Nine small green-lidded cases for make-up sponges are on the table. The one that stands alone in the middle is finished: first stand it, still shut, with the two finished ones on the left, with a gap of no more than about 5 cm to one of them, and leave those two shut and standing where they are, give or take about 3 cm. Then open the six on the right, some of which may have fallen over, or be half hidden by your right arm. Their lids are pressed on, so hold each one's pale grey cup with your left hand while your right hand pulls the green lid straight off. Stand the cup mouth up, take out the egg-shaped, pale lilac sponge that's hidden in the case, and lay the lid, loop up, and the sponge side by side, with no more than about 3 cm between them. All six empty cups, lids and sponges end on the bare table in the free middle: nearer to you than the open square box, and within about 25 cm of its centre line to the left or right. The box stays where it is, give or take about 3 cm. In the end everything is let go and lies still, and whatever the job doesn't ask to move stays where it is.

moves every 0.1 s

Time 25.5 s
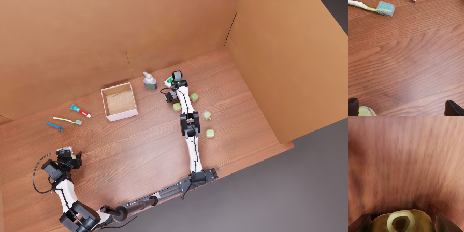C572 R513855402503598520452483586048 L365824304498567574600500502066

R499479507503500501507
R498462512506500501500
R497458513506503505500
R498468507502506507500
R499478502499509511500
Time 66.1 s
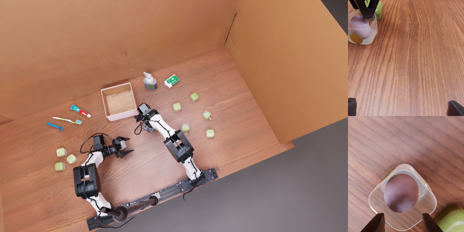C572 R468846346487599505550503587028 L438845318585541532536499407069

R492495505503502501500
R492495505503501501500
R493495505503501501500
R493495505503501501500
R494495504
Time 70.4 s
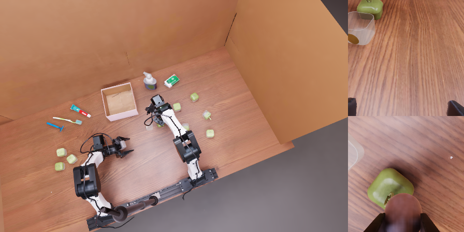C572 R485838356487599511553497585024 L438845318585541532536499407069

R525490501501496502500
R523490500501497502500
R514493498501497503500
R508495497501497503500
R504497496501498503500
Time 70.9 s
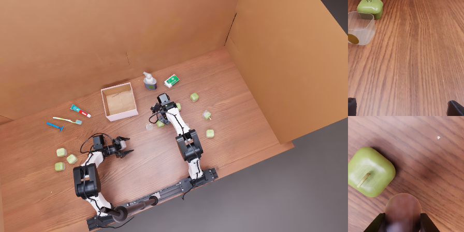C572 R491840357489599510552497585024 L438845318585541532536499407069

R503498497501498503500
R504499496501499503500
R504500496
R505502496
R504500497
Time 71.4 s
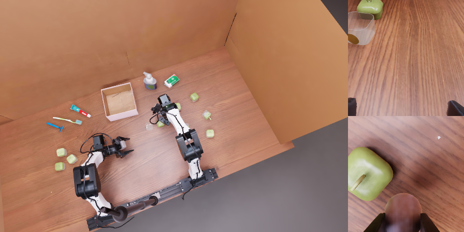C572 R492842357488599511552497585024 L438845318585541532536499407069

R504498496
R503497496
R503496496
R503496496
R503496496
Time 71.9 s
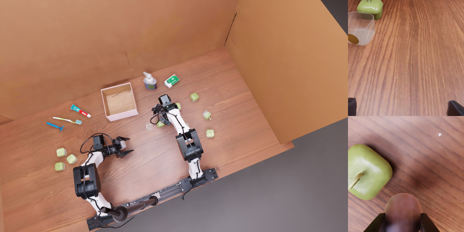C572 R493843357488599510552497585024 L438845318585541532536499407069

R501495497
R499493499
R499492500
R499491501
R499492502
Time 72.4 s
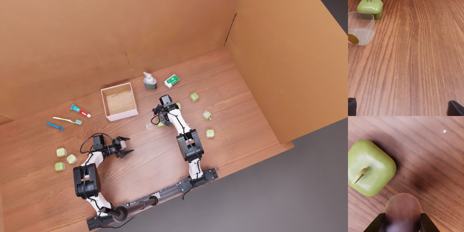C572 R493843356486599510551499586024 L438845318585541532536499407069

R500495501
R500498501
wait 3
R502510501498500499500
R504521502496500498500
R504528502495500497500
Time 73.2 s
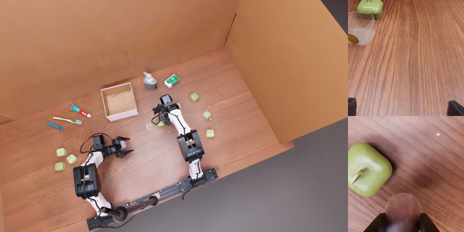C572 R493843357486598511552498586024 L438845318585541532536499407069

R504534500493500497500
R502532498493500497500
R502527498494500497500
R501520498496499498517
R501516499496499498517
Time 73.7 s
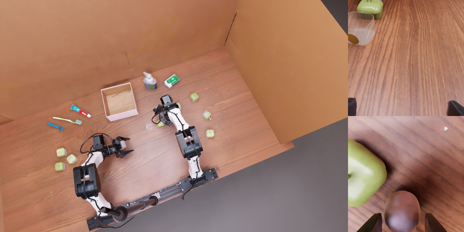C572 R494849357487599508551500586036 L438845318585541532536499407069

R501515498496500498509
R501514498496500498500
R501514498496500498500
R501514498497500498500
R497493506500500500500
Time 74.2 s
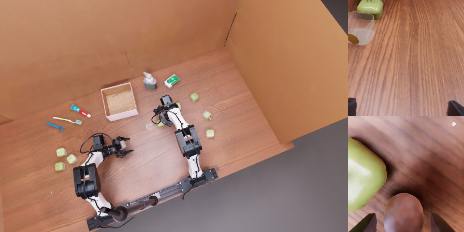C572 R494851357488599505551502586040 L438845318585541532536499407069

R494469515504500501500
R498453521507501503500
R504448521508503505500
R519449525511507508508
R529447534515511512508
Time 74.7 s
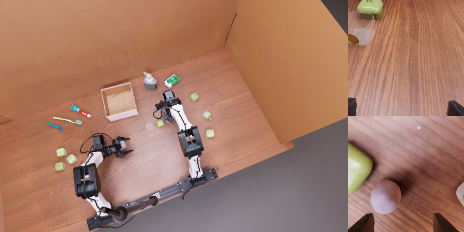C572 R498841362486599508556501583046 L438845318585541532536499407069

R532451535515511512509
R529457534515510512506
R521464528513507510500
R521469526513507510507
R525472528513508511507
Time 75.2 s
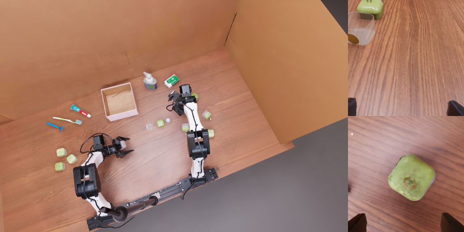C572 R512833374477594524569498572057 L438845318585541532536499407069

R523474524512508510500
R525478521511508510507
R524482522511508511507
R524485519509509511500
R525491517507509511506
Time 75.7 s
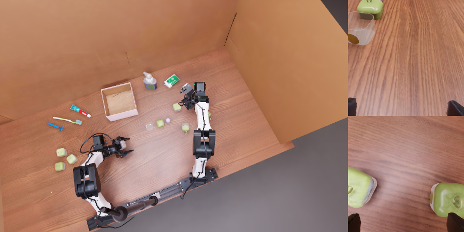C572 R526829385471586541578496562067 L438845318585541532536499407069

R521496515506509511506
R518500513504508510500
R514505508501506509500
R508509504499505508500
R504511504500503506500
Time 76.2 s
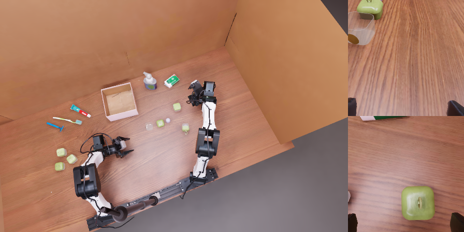C572 R534827391469580551584498555071 L438845318585541532536499407069

R501511503500502505500
R500515500498502504500
R500517498497502504500
R501516498498502504500
R502515498498502504500
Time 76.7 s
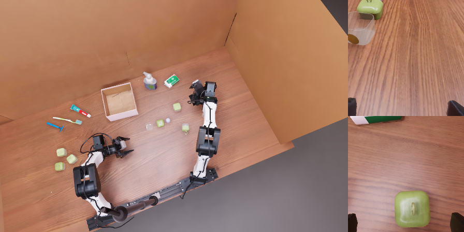C572 R535830392468579553585499553071 L438845318585541532536499407069

R501515498498502504500
R500513497498502503500
R498511496498501503500
R498508496498501502500
R498507497498501502500
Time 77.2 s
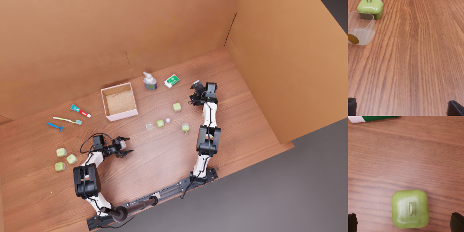C572 R536832393467578553585500553071 L438845318585541532536499407069

R498507497498501502500
R498507497498501502500
R498506497498501502500
R499504498
R499502499
hold
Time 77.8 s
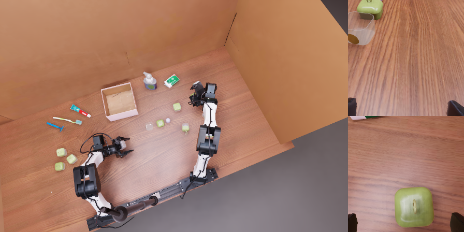C572 R535834392466578552586502552071 L438845318585541532536499407069

hold
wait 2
R500510504500498500500
R501520507500496500500
R501519505500496500500
R501516506501496499500
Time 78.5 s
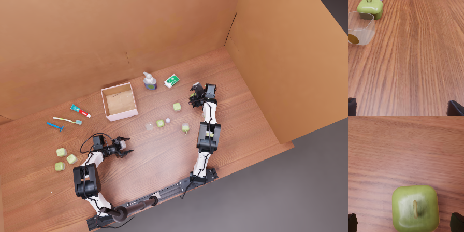C572 R535840393465579550585505553071 L438845318585541532536499407069

R501510508503496499500
R500512507502496499500
R501511506501497499500
R501507506502498499500
R501503507503498499500
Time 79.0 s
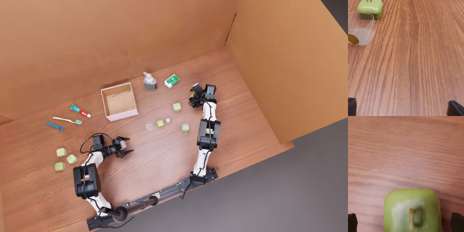C572 R535846394463579550584505554071 L438845318585541532536499407069

R501503506502498499500
R501505504
R502505505
R502504507502499499500
R502501506502499499500
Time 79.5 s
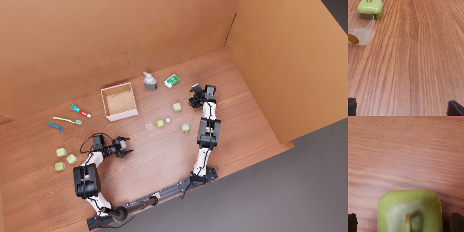C572 R535850395463579549584505555071 L438845318585541532536499407069

R502498505
R502495505503499498500
R501495505503499498500
R501495504502499499500
R501496503
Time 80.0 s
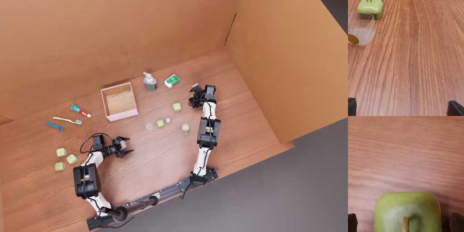C572 R535850395463578550584505555071 L438845318585541532536499407069

R501496503
R501496503
R501496503
R501496503
R501496503
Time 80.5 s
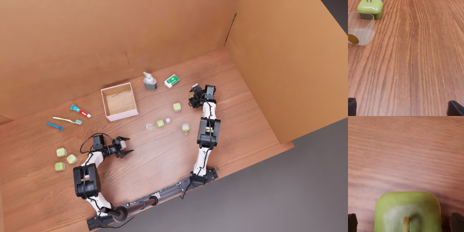C572 R535850395463578550583504556071 L438845318585541532536499407069

R501496503
R501497502
R501498501
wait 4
R500500500500500500495
R500500500500500500495
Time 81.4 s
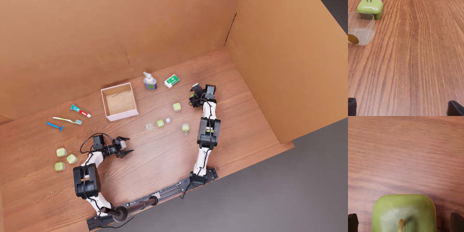C572 R536849396463578550583503555068 L438845318585541532536499407069

R500500500500500500494
R500500500500500500494
R500500500500500500494
R500500500500500500494
R500499500500500500494
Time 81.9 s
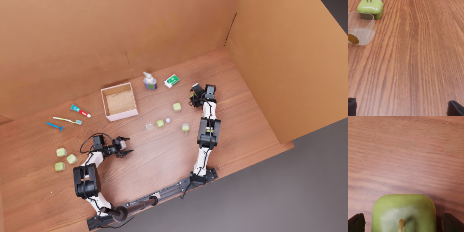C572 R536849396463578550583503555057 L438845318585541532536499407069

R500500500500500500494
R500500500501500500494
R500499501501500500494
R500500500500500500494
R500500500500500500494
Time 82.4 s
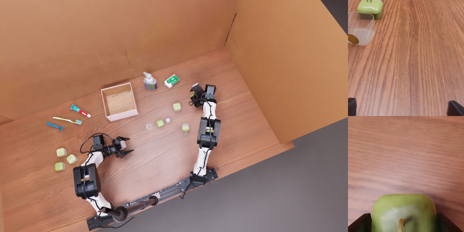C572 R536849396463578550583504555047 L438845318585541532536499407069

R500500500500500500494
R500500500500500500494
R500500500500500500495
R500500500500500500495
R500486505502500499507
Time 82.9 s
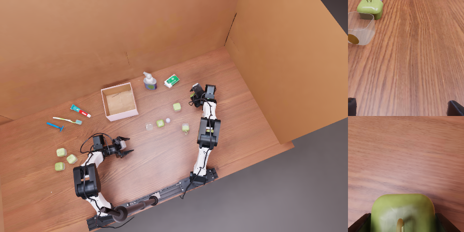C572 R536849396463578550583504555046 L438845318585541532536499407069

R501471510504500499500
R502462513506500499500
R501455511506495499500
R500450505505491499500
R492445498506486499500
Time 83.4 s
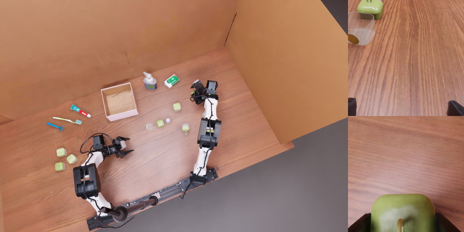C572 R536841397461579547581505559046 L438845318585541532536499407069

R484443491508483499500
R482451490508484499500
R476457486508484499500
R470463481507483499500
R464465474506482500500
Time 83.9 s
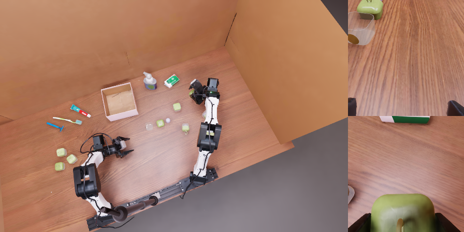C572 R531829392454578542569502572046 L438845318585541532536499407069

R468472478505485500500
R467482472503485501500
R466492466500485501500
R461496459498483501500
R467493467500486501500
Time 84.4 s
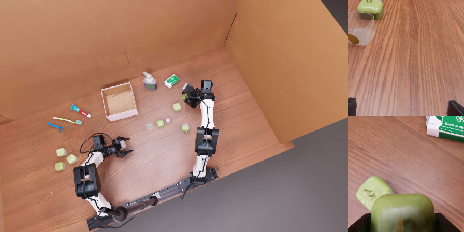C572 R520824383447578534555501584046 L438845318585541532536499407069

R468493467501486501500
R467495464500485501500
R463498459499483501500
R468497466500486501500
R469497465500486501500
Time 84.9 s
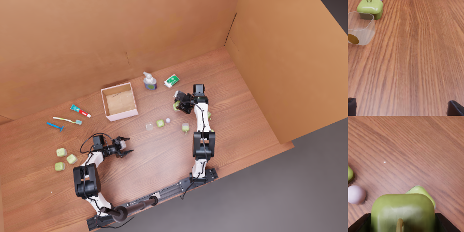C572 R509824373442578524540502592046 L438845318585541532536499407069

R468497463499486501500
R464498458499484501500
R470498465500486501500
R471498464499486501500
R470498462499486501500
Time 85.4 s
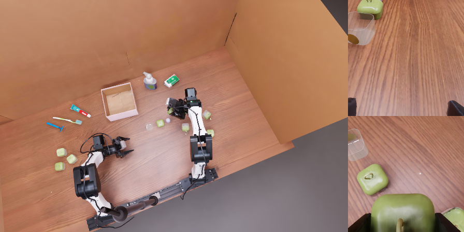C572 R498825362439578513524502597046 L438845318585541532536499407069

R466498457499484501500
R473497464499487501500
R473497465499487501500
R471498463499486501500
R468498459499485501500
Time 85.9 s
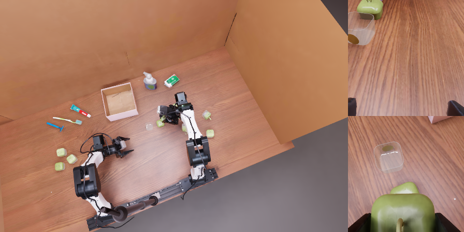C572 R486825352438578502506502600046 L438845318585541532536499407069

R467500458499483502500
R468502457499482502500
R471504459499483501500
R474512461499483501500 L505502502
R477519463499484501500 L511505503
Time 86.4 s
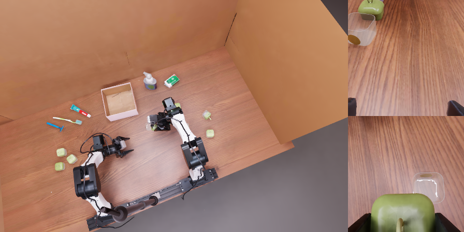C572 R474827340438578489484502599046 L438845319585541534536501407069

R478526462498483500500 L514508504
R480534467497485500500 L519513500495499499500
R484543470496486500500 L521519497493498499500
R490544473495489499500 L518522495491498499500
R493545477495493499500 L521528495489498499505
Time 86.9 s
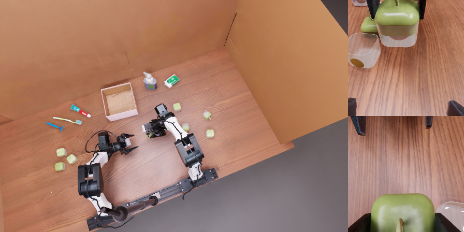C572 R466839333440578481468499595046 L445844323585538535535507407070

R494544481496496499500 L524531497490497500505
R498534481494497498500 L519529495489497500500
R501522480493498498500 L519529495488497500500
R501511484495499499500 L518528498490497500500
R501508485496499499500 L519528499491497500500
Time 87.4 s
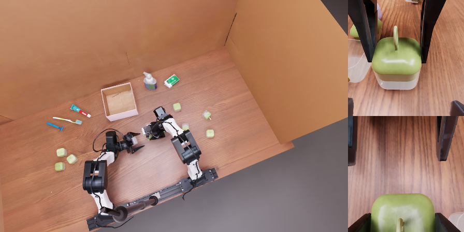C572 R465847332440578479466499594046 L454848325586538535535505407074

R501508485495499499500 L517526497491498501500
R501507485496499499500 L512523498492497501500
R500505489496499499500 L509520501494497501500
R500503493 L508519501494498501500
R500502497 L508518501494498501500
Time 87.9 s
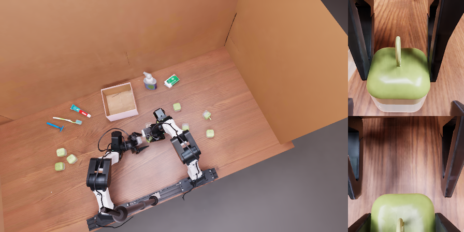C572 R465848328441577476465502594046 L459851325586540533536501407074

R501502498 L508516503496498501500
R501502498 L508514505497498501500
R501502498 L508514505497498501500
L505513504497498501500
L502513502497498501500
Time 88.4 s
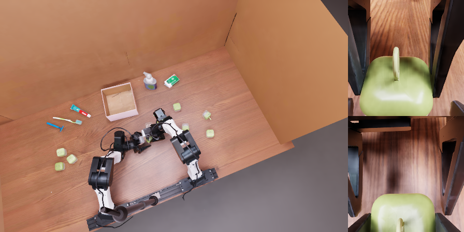C572 R465849328441577476465503594046 L462852326586540533536500407074

L500512502498499502500
L500512502
L500512501
L500513500
L500512499
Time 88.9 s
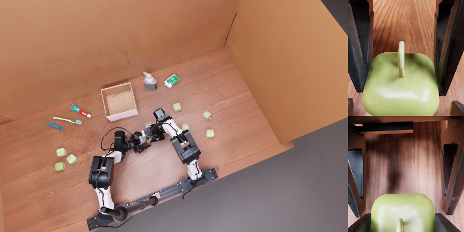C572 R465849328441577476465503594046 L462854326585541533537499407074

L500507500
L500502501
L500502500
L500502499
L500502499
L500502499
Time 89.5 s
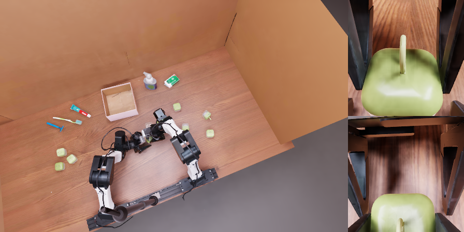C572 R465849328441577476465503594046 L462855327585541533537499407074

hold
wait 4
L500501499499499500460
L500501499499499500460
L500501498499500499479
L500501498499500499489
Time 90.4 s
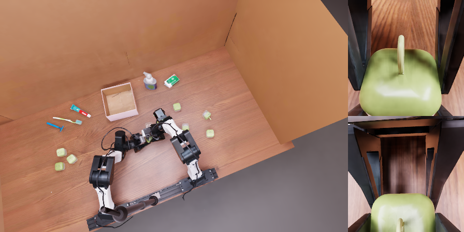C572 R465849328441577476465503594046 L462855327585541534537500407043

L500501498499500499489
L500501498499500499489
R494489502501499504500 L497514495495497502490
R489478504503499509500 L494526491491495505490
R483464506504498513500 L491538488487493507490
R477451507505498518500 L488549484484491509490
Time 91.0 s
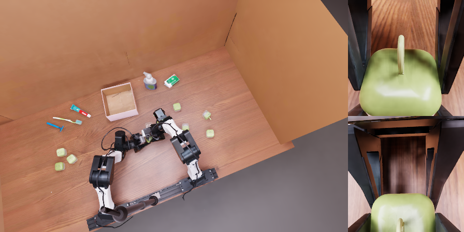C572 R465849328441577476465503594046 L462855327585541534537500407043

R476446510505498521500 L488551484483491509490
R476441511505497524500 L487553484483491511490
R476442510505497523500 L487553484483490511490
R476442510506497523500 L487552484483490512490
R476443509506496522500 L487552483483490512490
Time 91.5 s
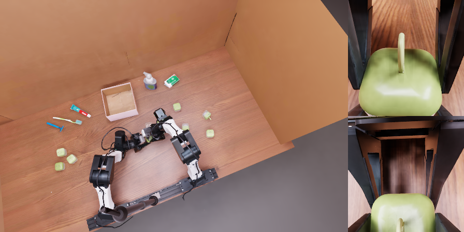C572 R465848328440577476466503594046 L462855327586540533536499407043

R476443509506496522500 L487552483484490512490
R480447506505497517500 L490539487488493509490
R485451502504498511500 L493525491492495506490
R491452501503498506500 L496514494495497504490
R495453502502499502500 L496505498499498503490
R504456508504498505500 L494505502501497505490
R513459515506498508500 L491506505502496506490
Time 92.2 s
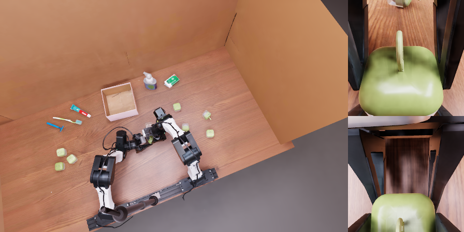C572 R469845326447580471467512594046 L466852325590535527531495405043

R523465518507497510500 L489511506502494507490
R532471522509498509500 L485514506501493508490
R531486523511498507500 L479518505499491509490
R531500524512498504500 L474521506498490509490
R527514521512498501500 L471524503497490508490
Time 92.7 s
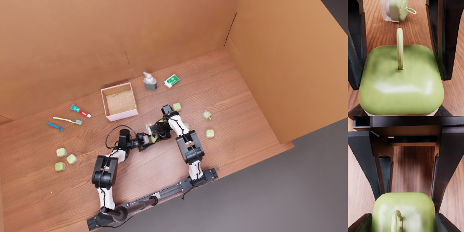C572 R474841327438572468465511593046 L471848326590533527528502404043

R526527519511499498500 L470526500495490507490
R525533516509500495500 L470526499493490507490
R526538514507501492500 L471524497492491505490
R528537513506502490500 L473518497493492503490
R529536513506502489500 L475514497494493502490
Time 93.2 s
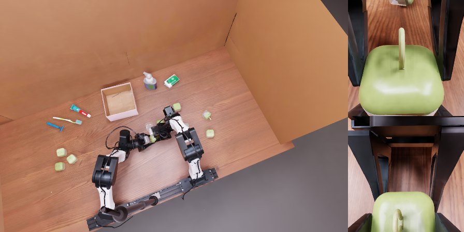C572 R472846328433568470462504593046 L469853327587539531532504405043

R530534512505502487500 L476510497494494501490
R531532513505503486500 L477507497495495500490
R532530513506503486517 L478505498496495499527
R532529513506503486517 L479504498496496499527
R528525508503502487509 L484502498497497499517
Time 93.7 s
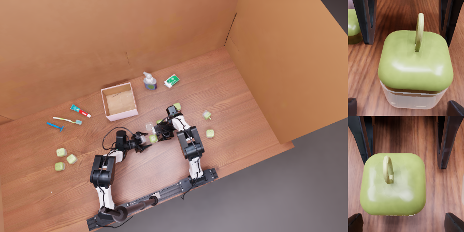C572 R477850332436573475465501594062 L463855327585540533536499407069

R516519500501500491500 L497502496
R512516498500499493500 L500502496
R510515497499500494500 L500502497
R506499503501500496500 L487499491
R501482510504500499500 L473496486
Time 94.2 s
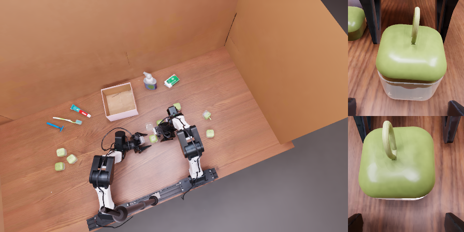C572 R480853331441576474465504593062 L461855325586540532536498407069

R497475515506500501500 L471495487
R492468518507504500500 L473491484
R490464516508508498500 L476487479504500502500
R491467513506509497500 L481487483504500502500
R489472506504512494495 L485483482506501502500
